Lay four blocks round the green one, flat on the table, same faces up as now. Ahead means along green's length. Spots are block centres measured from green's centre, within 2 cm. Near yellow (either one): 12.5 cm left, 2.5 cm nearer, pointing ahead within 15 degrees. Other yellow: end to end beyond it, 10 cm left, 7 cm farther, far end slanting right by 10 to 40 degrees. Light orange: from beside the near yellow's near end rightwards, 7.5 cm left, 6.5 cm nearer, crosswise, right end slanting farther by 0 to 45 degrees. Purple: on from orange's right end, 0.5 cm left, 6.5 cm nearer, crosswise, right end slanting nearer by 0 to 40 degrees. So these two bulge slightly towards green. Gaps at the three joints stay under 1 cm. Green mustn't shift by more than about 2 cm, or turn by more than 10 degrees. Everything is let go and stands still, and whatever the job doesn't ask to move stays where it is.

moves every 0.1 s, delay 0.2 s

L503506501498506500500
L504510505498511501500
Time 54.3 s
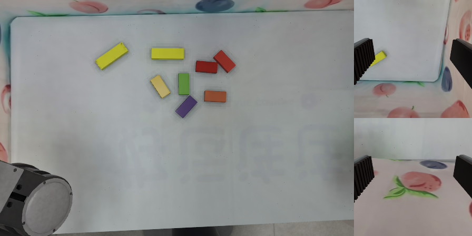C586 R621606269503600503496497600075e595590235 L425606261499600503400499495073e460586229

L510520512497517501500
L515527518497523500500
L521536522497526500500
L525541526497527500500e499521491
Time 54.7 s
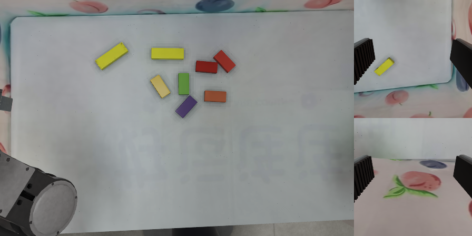C586 R621606269503600503496497600075e595590235 L430614265499600498402500521073e461590227

L529544526497528500492e498520492
L527547527497528500492
L532545526497527499489
L535544527498527499495
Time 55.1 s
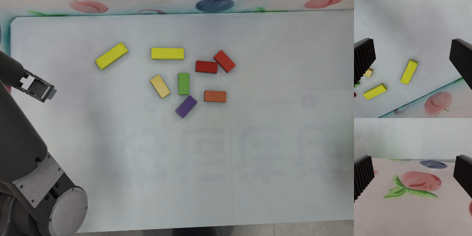C586 R621606269503600503496497600075e595590235 L440630275499600494417502556070e463596224

L538542528498528499493
L540540528498528499495
L541534525499527499492e512480504
L543531524499527498495e513473506
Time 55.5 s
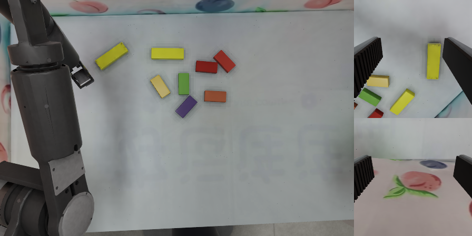C586 R621606269503600503496497600075e595590235 L458653288498599490453508588058e465595223

L545523516499528497500
L538516511500528498500
L533513507500527499500
L531512505500528499500
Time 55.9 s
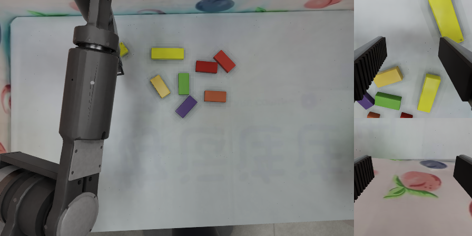C586 R621606269503600503496497600075e595590235 L475665295497599490494510599054e469586225

L532508500500527499500
L534505497499527499500e505467505
L529501495499526499500e503470505
L520494496500525499500e500478503
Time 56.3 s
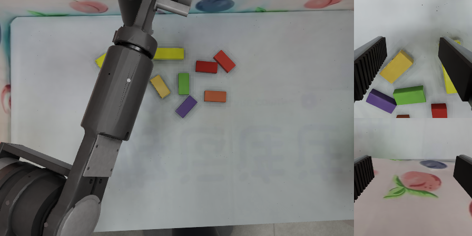C586 R621606269503600503496497600075e595590235 L487670294495599489531512594054e471579226

L519495497500522498500e497483503
L525497490498520496500
L516498492500517497500
L506497495501515498500
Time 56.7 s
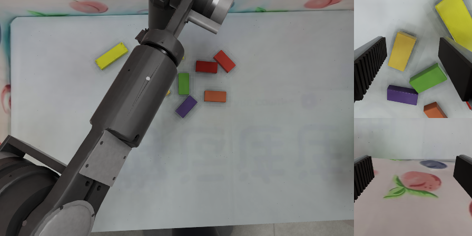C586 R621606269503600503496497600075e595590235 L496670291493599489563513576054e471567229

L496494495502513497500e472461514
L495498493503511497500
L489498490502508497500
L486500491503506496500
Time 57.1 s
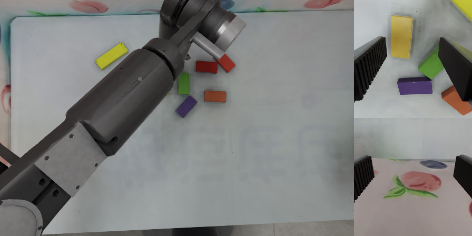C586 R621606269503600503496497600075e595590235 L499672286494599492580510560054e464553232

L489499496504503496500
L494498502505501496500e475486505
L497498504503500498500e483496504
L500498503
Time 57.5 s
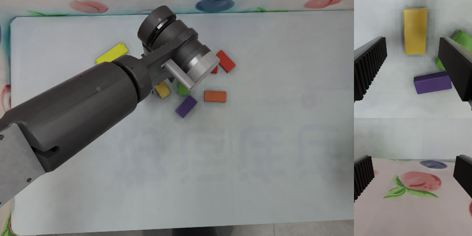C586 R621606269503600503496497600075e595590235 L496673282499600498585502552054e453542235

L501498505
L501498505
L500498504
L500498504
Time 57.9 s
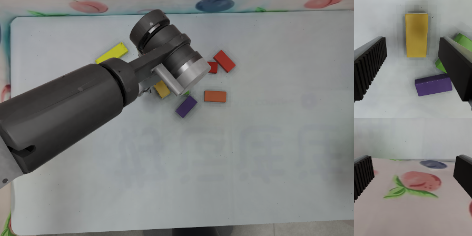C586 R621606269503600503496497600075e595590235 L495672282499600498585502553054e450541236

L501498503
L501499502
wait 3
L501510500
L502520500501499500500
L502525499
L501526499
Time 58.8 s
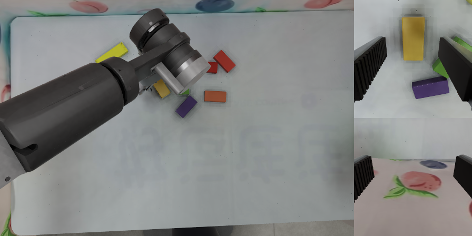C586 R621606269503600503496497600075e595590235 L496675283500600499584501554054e451544236

L501519499e497520502
L500512498e494514502
L501506497499500499472
L500502499500500500472
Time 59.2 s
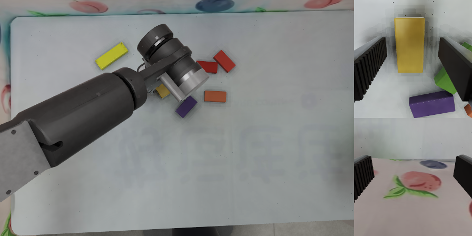C586 R621606269503600503496497600075e595590235 L497683283500600499585501553054e452550236

L500500500500500500481
hold
hold
hold
